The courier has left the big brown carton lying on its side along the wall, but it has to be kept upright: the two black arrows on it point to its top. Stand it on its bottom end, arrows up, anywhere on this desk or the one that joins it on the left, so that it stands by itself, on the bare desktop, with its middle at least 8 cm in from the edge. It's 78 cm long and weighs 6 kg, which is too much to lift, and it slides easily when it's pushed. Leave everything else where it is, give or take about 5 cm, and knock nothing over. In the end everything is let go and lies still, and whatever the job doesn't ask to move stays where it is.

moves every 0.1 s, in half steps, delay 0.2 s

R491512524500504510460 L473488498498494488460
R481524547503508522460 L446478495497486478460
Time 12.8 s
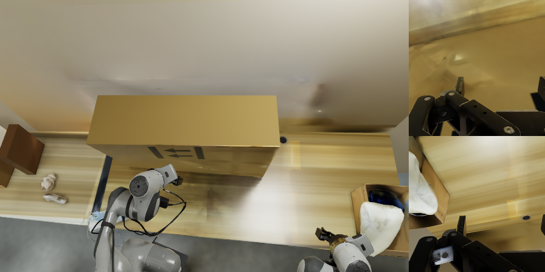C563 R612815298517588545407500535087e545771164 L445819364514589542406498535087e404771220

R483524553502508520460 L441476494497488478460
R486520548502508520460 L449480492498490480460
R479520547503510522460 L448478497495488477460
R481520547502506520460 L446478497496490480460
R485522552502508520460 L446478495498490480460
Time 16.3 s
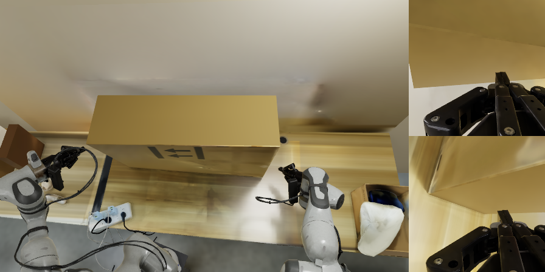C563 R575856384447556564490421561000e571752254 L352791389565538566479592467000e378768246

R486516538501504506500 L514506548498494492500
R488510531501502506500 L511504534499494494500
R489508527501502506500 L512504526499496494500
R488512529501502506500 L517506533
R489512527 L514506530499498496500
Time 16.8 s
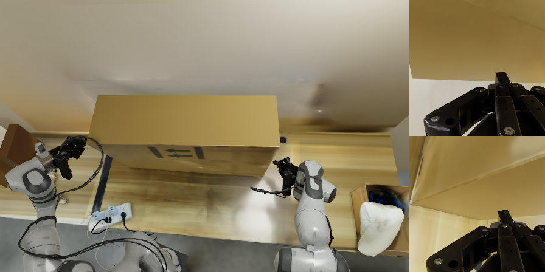C563 R571860394445552566498420561000e569757264 L356792401564533569489593465000e375767252

R492506520501502504500 L508502521
R495504515 L505502515500496498500
R495506513501502504500 L505502515
R495504513 L507502515500498498500
R495506513 L507502513501498496500
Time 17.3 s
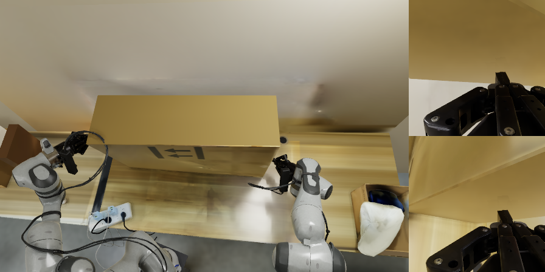C563 R569862399445550567501420560000e569760268 L359793407564532570492593465000e374767254

R495506513500500502500 L505502513
R496504511 L504502509
R499502504 L501500506
hold
hold
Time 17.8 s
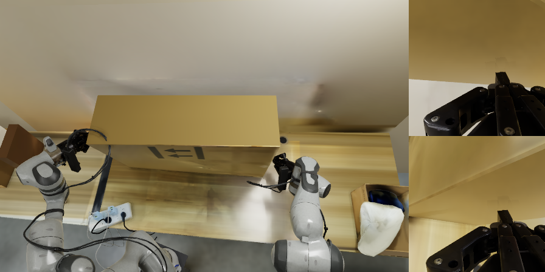C563 R568864401444549567503420560000e568761271 L361794409564531571494593465000e374767256

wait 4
R489502504 L519504502
R477506509 L538506504
R469506507 L535506503
R468506505 L518502498
R464502502 L515502495
R451502500 L519502494
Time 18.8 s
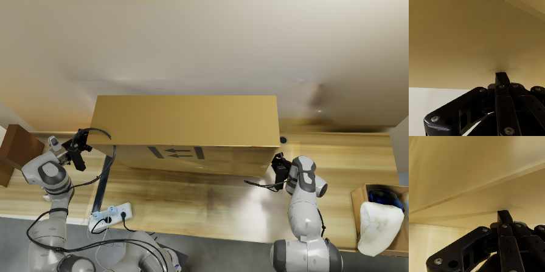C563 R564864403445549568503420560000e567762271 L365794410563531571494593465000e375767255

R440500496 L514502491
R429500495499494504500 L512502487
R423500494499492504500 L505502485
R418502491499492506500 L501502484
R416502489499492506500 L499504486
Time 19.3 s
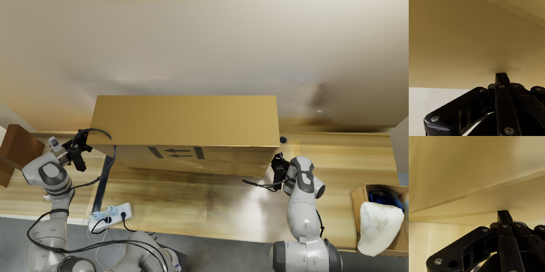C563 R564864403448550570503420560000e567761270 L365794410562531572494594465000e375767254

R418500489499490504500 L499504486
R419500486499490504500 L501504487
R419500486499490504500 L501504487
R419500486499490506500 L499504488
R419500486499490506500 L499504488
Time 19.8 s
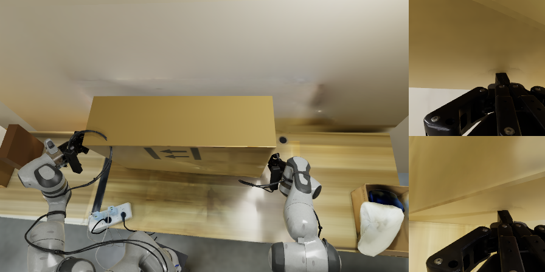C563 R560864402448550570503420560000e566761270 L361794408562530572495594465000e375767253

R419500484499490504500 L499504488
R419500484499490504500 L501504487
R419500484499492504500 L499504488
R419500484499490506500 L499502488498504498500
R419500484499490506500 L499502488
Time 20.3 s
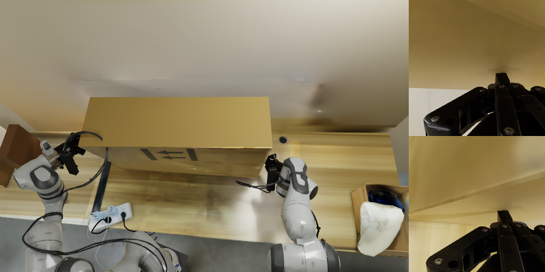C563 R556864401448550570503420560000e565760269 L357794406562530572495594465000e374768253

R419500484499490506500 L499502488
R419500484499490504500 L499502488
R421500484499490504500 L501502487
R421500484499490504500 L501502487
R421500484499490506500 L501502487
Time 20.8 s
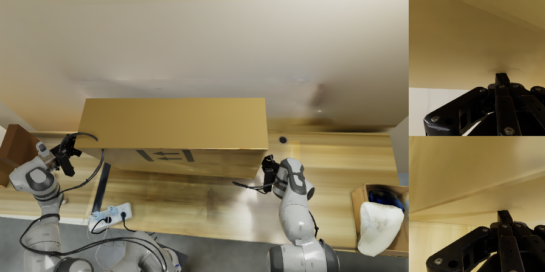C563 R552864400448550569503420560000e564760268 L353794405562530573495594465000e373769253

R421498484499492506500 L501502487
R419498484499492506500 L499502488
R419498484499490504500 L499502488498504500500
R419498484499490504500 L499502488
R421498484499490504500 L501502487
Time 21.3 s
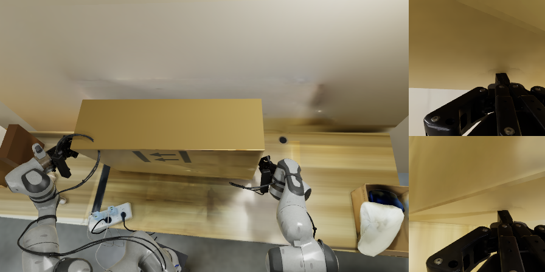C563 R548864399448549570503420559000e563759267 L349794403562530573495594465000e373769253

R421498484499490506500 L501502487
R421498484499490506500 L499502488
R421498484499490506500 L501502487
R419498484499490504500 L499502488
R419498483499490504500 L499502486
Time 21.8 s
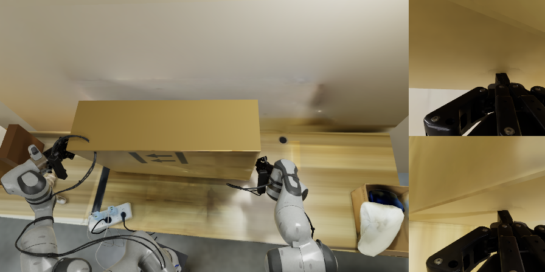C563 R544865398447550569503420560000e562759267 L346794402561531573495594465000e372770253

R421498482499492506500 L499502486
R421498482499492506500 L499502488498504498500
R421498484499490506500 L501502487
R421496484499490504500 L499502488
R419496484499490506500 L499502488
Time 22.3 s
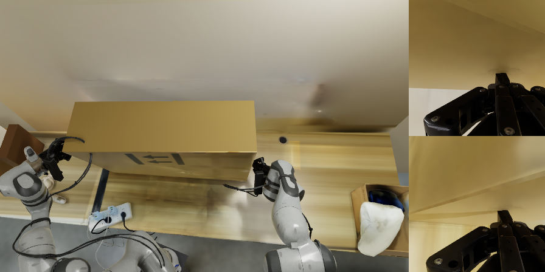C563 R540865397447550569503420560000e561759266 L342794400561531573495593465000e371771253

R421496482499490506500 L499502488
R421496484499490506500 L499502488
R421496482499490504500 L499502488
R435496485499492504500 L504500491
R450496488499492506500 L507500494
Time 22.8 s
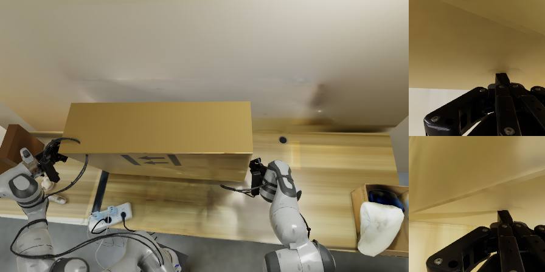C563 R536865396447550568502420560000e560758266 L338795399561531573495593465000e370772254

R463496491499490506500 L511500496
R470498492501490506500 L509500496
R476498491499494504500 L507498496
R482498492 L507498496
R488498492 L505498497
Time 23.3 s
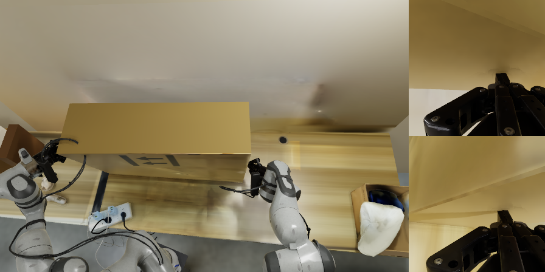C563 R535865396445549568502420560000e560758266 L336795398561531573495593465000e369773254

R492498493 L503496497
R493498495 L505496497
R493500495 L505496497
R493500495 L505498497
R493500495 L505498497
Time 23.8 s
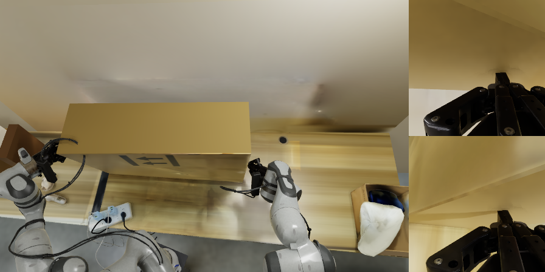C563 R535864396444549567502420560000e561758266 L336795398562531572495593464000e369773255

R493500495 L505498497
R493500495 L506498499
R493500497 L506498499
R493500497 L506498499
R493500497 L506498499
R493500497 L506498499
R493500497 L504498499
R493500497 L504498499
R493500497 L504498499
R487500499 L515498501
R484500499 L524496505
R473498500 L534492507
R465498499 L542488507
R465498499 L555474509502504500500
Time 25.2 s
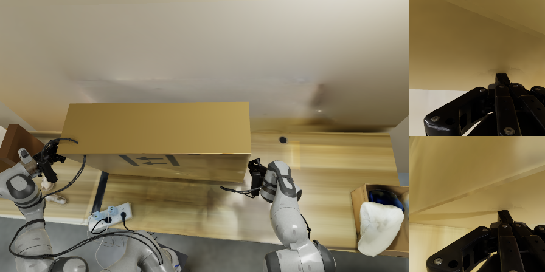C563 R535864395444549567502420560000e561758265 L337795398562531572495593464000e369773254

R465498499501496506500 L565460509504506499500
R467498501500496508500 L575446509506508501500
R467498499498496511500 L583434507506508501500
R467498499498496511500 L589428506509508502500
R467496499498494511500 L591426505509508502500
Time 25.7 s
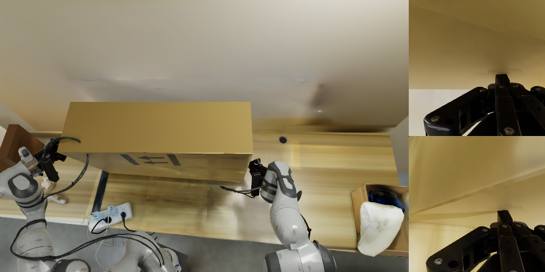C563 R536864395445549568504421561000e561758265 L339790399559533574491593465000e372771252

R469496498497494513500 L597422504511508502500
R469496500497492515500 L601422503511508504500
R465496499498492511500 L586444502508508500500
R465494499498492511500 L586446502506510501500
R467494499499494513500 L590444501509510502500
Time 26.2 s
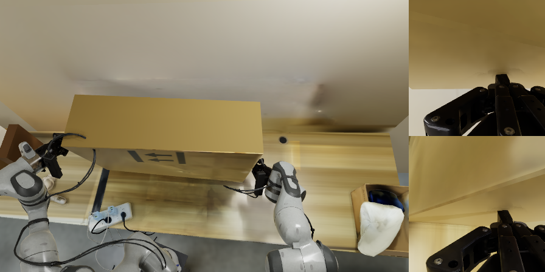C563 R539865395442547567510423563000e562758266 L348776399556532576485595471000e377767248

R467494499498494511500 L588448502506510501500
R469494500498494511500 L598440500506508501500
R471494500498494511500 L598442500509508502500
R469494500500494510500 L590452499507510503500
R471494500501494512500 L598448500509510502500
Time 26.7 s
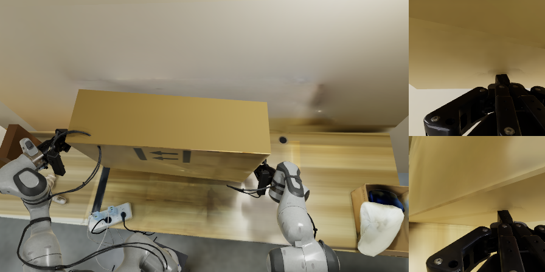C563 R541865395440545566514425565000e564759267 L355766399554532578480595476000e381766246

R473494500499494513500 L600448499509510504500
R471494500498492511500 L592456499506510501500
R475494499498492511500 L600450497506510501500
R478494501499494513500 L600452497507512505500
R475494499500494510500 L592460499507510503500
